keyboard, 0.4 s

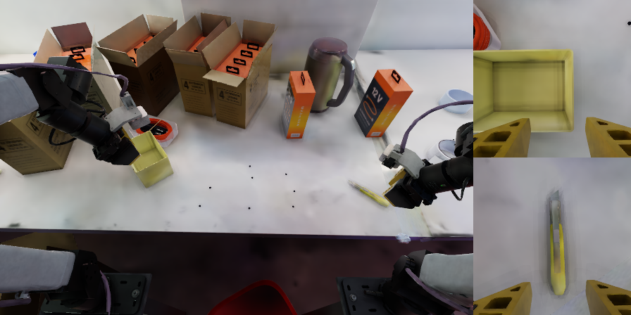R 370 484 280, -30 91 29, 68 0 73, 40. L -262 407 352, 34 91 25, 60 0 -80, 41. Camera 546, -2 78 62, 100 2 0

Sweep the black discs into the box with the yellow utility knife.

R> a5 f20 w4 L> d17 f27 s7 x1
